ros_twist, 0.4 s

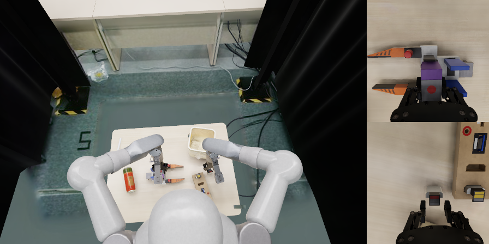R 356 -168 81, -17 -4 -98, -23 97 0, 32. L 353 125 104, -26 0 -97, -2 100 0, 30. Camera 48 -8 1299, 46 -1 -89, -6 -100 -2

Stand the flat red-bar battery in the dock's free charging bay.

right_twist: {linear: {x: 0.000, y: 0.000, z: 0.000}, angular: {x: 0.00, y: 0.00, z: 0.00}}
right_gripper: {position: 0.032}
left_twist: {linear: {x: 0.000, y: -0.001, z: -0.048}, angular: {x: 0.00, y: 0.00, z: 0.00}}
left_gripper: {position: 0.000}
